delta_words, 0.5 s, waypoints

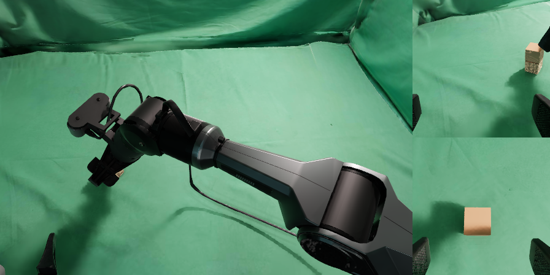R -178 494 305, -47 84 28, 52 0 86, 84. L -297 463 126, -14 28 95, 98 20 9, 100. Camera 594, 0 82 58, 100 0 0

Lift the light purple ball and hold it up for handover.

R right 190 down 12 away 37 tipnear 5 cw 28 tipright 5 open 1 L right 0
